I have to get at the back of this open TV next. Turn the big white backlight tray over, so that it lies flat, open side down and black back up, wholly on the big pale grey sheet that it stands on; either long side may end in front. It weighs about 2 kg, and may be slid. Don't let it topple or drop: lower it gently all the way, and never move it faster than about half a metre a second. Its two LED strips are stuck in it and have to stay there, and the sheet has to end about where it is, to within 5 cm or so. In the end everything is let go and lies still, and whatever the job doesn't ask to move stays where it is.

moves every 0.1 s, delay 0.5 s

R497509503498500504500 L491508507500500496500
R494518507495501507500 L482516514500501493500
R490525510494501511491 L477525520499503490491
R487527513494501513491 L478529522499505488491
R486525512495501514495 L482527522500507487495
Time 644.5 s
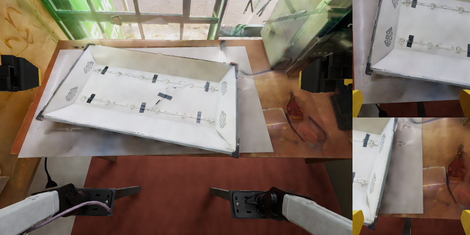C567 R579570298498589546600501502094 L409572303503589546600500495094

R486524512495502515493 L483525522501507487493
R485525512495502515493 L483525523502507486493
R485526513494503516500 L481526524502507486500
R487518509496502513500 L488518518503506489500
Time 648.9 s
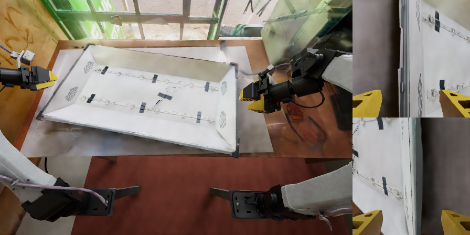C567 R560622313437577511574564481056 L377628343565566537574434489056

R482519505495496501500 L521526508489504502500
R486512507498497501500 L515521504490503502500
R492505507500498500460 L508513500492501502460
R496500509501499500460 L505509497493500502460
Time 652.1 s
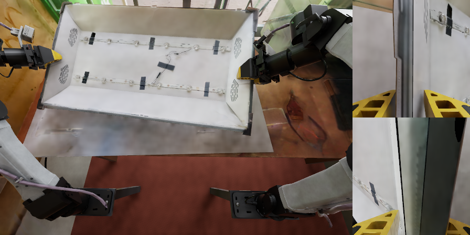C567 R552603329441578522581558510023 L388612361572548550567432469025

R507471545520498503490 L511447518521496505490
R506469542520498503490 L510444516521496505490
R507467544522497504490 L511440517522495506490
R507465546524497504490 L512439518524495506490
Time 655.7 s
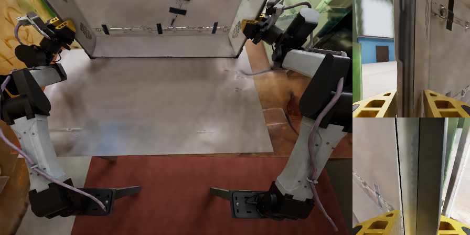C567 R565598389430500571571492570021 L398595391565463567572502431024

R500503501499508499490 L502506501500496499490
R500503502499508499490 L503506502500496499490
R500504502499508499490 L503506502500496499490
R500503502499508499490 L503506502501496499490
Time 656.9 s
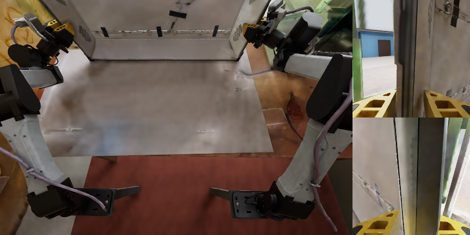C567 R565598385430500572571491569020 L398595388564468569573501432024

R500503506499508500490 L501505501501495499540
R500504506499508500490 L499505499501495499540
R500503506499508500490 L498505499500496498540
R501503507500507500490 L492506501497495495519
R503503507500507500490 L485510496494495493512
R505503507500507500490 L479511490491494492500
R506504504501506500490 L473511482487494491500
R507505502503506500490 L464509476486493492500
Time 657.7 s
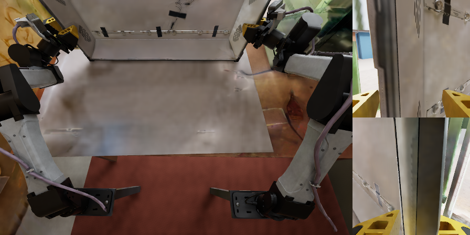C567 R564598384431500572572492569020 L400595387567469568572507431064

R508506499504506500490 L468514469490492497500
R509507497504506500490 L478521464494491503500
R509507498503506500490 L487525468496491504500
R510508498503506500490 L496522468499491508500
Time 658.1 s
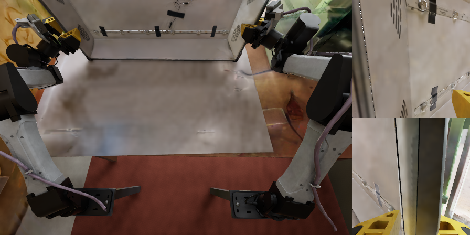C567 R563598384431500573572492569020 L401595384568472567571506430079

R510508497504506500490 L501517466501490510500
R511508496504506500490 L503514466502490511500
R511508496503506500490 L508510469502489512500
R512507496503505500490 L512510472502488512500
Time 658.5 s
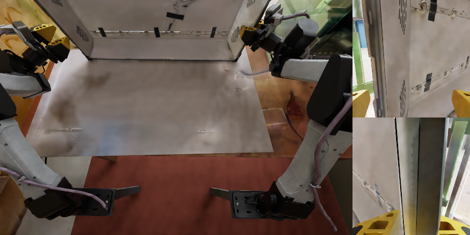C567 R562598381431496573572487568020 L395597373568480571573505432080

R512507496503505501490 L515508474503488513500
R512507496503505501490 L518505478503487514505
R513506496503505501490 L523505482503487514505
R514506497503505501490 L524503485503486514500
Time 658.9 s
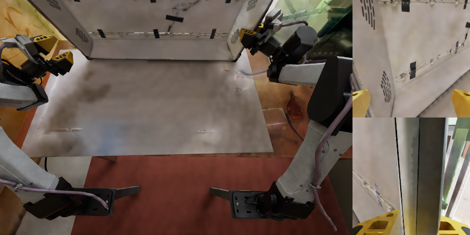C567 R562598378432491572573483567020 L399599361569488571572518433080

R514505498502505501490 L523503489503485515500
R514504499502505501490 L522504492501484515500
R515503500501505501490 L520505494501483515500
R515503501501504501490 L519504495501483515500
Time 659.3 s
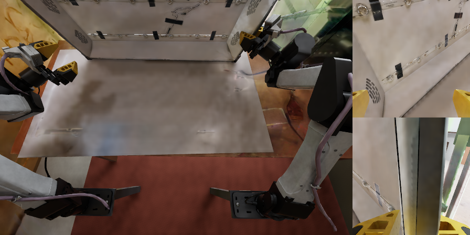C567 R561599375432487572573479565020 L407597349569495573570532436083

R515502502500504501490 L519506497500482515500
R515502503500504501490 L518507499499482515500
R515502503500504501490 L517507501499482515500
R515502504500504501490 L515508503498481515500
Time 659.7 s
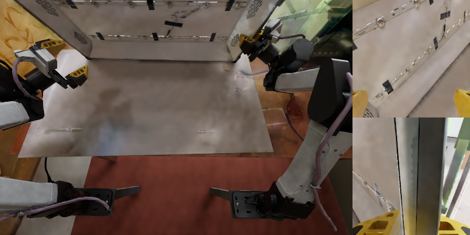C567 R561599373432485572573476564020 L421591342568501574564548440084

R515502504500504501490 L514510504497481515500
R515502504500504501490 L513507507498480516505
R515502504500504501490 L513502510499480517505
R513502504500504501490 L512495513500480517500
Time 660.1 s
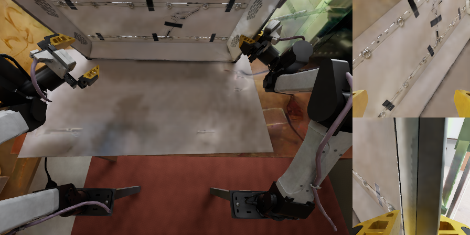C567 R561599372432484572573475564020 L435584337565506576557563447084

R510502504500503501490 L511491514501480517500
R510502504500503501490 L510490515501479517500
R510502503500503501490 L510492516501480517500
R510501504499503501490 L509491517501479517500
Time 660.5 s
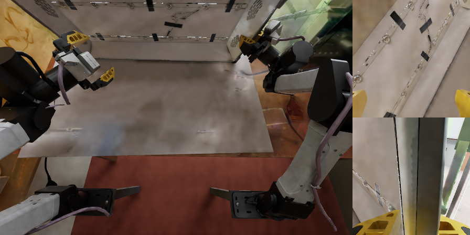C567 R561599372432484572573475564020 L448581333560514579547573451087

R509501504499503501490 L510492519501479518500
R509501504499503501490 L511497521500480518500
R509501504499503501490 L511501523499480519500
R508501504499503501490 L512501524499480519500
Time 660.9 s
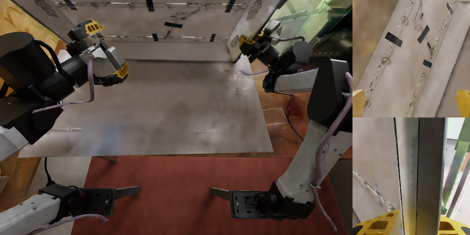C567 R561599372432483571573474563020 L460574332555519582536583457088

R508501503499503501490 L511499524499480519500
R508501503499503501490 L501506522499482514500
R508501503499503501490 L498509521499482512505
R507500503 L498512521497483512505
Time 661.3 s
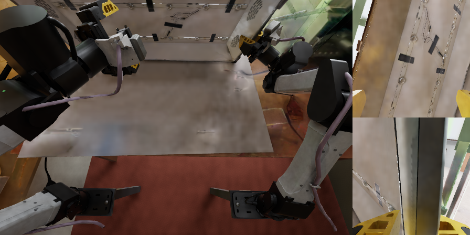C567 R561599372432483571573474563020 L471564332547520586524591466088

R507501503 L503511520497485512500
R507500503 L501512519498485510500
R507500503 L499514518498486509500
R506500503 L495518517496487507500
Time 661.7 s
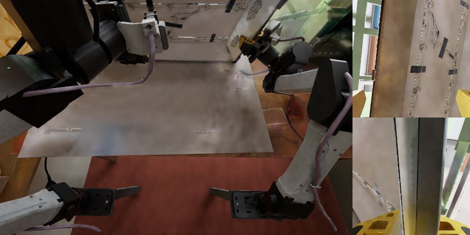C567 R561599372432483571573474563020 L479557334539522589512595471089

R504500503 L495520516496487507500
R503501503 L496520516496487506500
R502500503 L498519516496488506500
R502500503 L498520516496488506500
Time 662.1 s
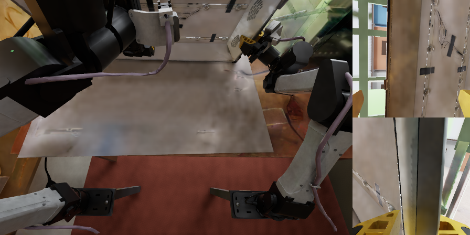C567 R561599372432483571573474563020 L483553336534523591505597474093

R502500503 L498520516497488506500
R502500503 L496522515496488505500
R502500503 L494524515496488505500
R502500503 L493525514496489504500
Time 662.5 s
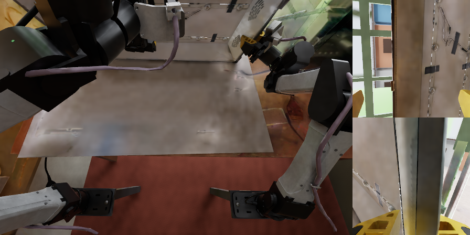C567 R562599372432484572573474563020 L485551337531523592501597475093

R502500503 L493525514496489503500
R503500503 L493525513496489503500
R503500503 L493525513496489503500
R503500503 L493522511496490502500
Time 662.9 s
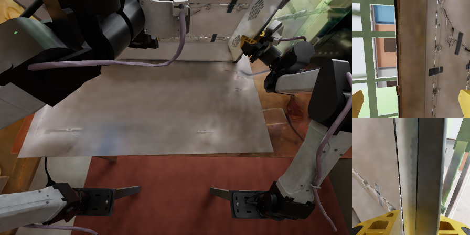C567 R562599372432484572573474563020 L486549338529523593499597476093

R503500503 L493513507498492500500
R503500503 L493506503499494499500
R503500503 L495503501499496500500
R503500503 L497503501
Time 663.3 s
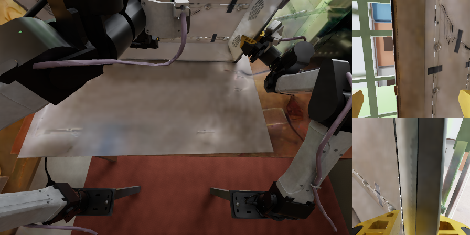C567 R562599372432484572573474563020 L486551339527525593497597475093

R503500503 L499502501
R502500503
R503500503
R503500502
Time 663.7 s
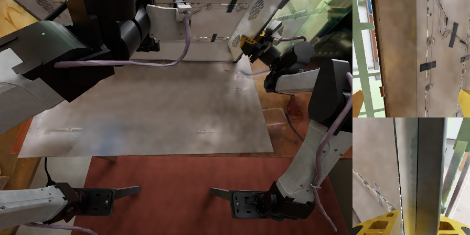C567 R562599372432484572573475563020 L485555341521527594498596473093

R503500502
R503500503
R503500503 L501498500
R503500502
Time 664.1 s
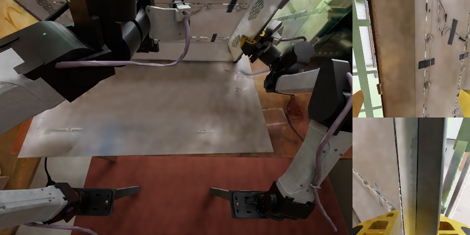C567 R562599372432484572573475563020 L484555341519528594498596472093

R503500502
R503500503
R503500503
R503500502
R503500503 L495494513
R503500504501502501490 L490489526500501500500
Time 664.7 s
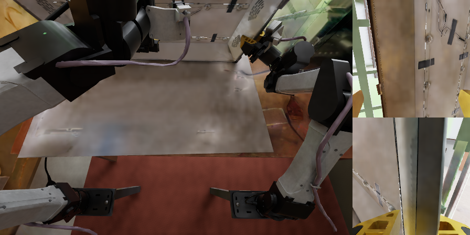C567 R562599372432484572573475563020 L484555341519528594498596472093

R502499505 L489487531
R502499507502501501490 L491488535
R502499508 L497487536499503501500
R502499507502501501490 L500489529499503501500
R501499507503501501490 L500491527
R500500508503500501490 L500491526
R500501508 L499493522
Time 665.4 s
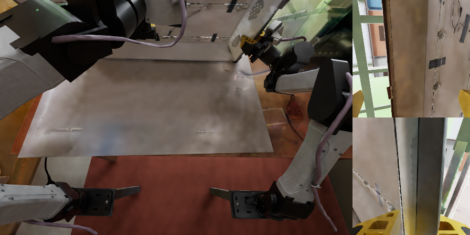C567 R562599372432483571573474564020 L482551349518527594499596472093

R499501506 L498498517
R499501503502502501540 L498501509
R500501500501502501540 L498501505
R497503496501500499540 L497501503
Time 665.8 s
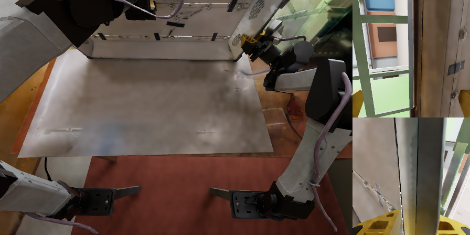C567 R563600373431482570572473564020 L483547359519529594499596471093

R485506487502493495522 L496499504
R487508478500491493515 L495499502
R488510470497489492505 L495499501
R493509461493487491500 L495501495
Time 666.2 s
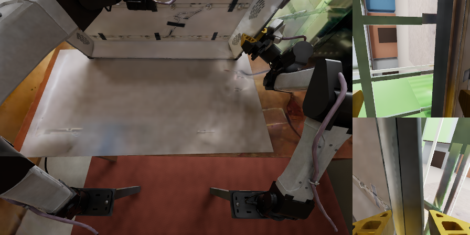C567 R566599376434479573575476561044 L484546363520529594498596471093

R494501455492485490500 L495503490
R495495451495486490500 L495506480
R497492450498487490500 L494503471
R477500457499483490500 L491492473504498499500
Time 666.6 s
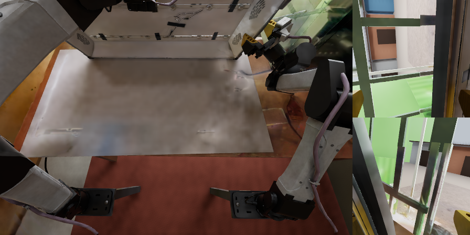C567 R572599377443477579582481554080 L484547363521530593498595470093

R467506459498480490500 L490489469506497498500
R465508458497480491500 L491490464507497497500
R462505460498479490500 L489489468507497497500
R462501461500479490500 L488490466507496496500
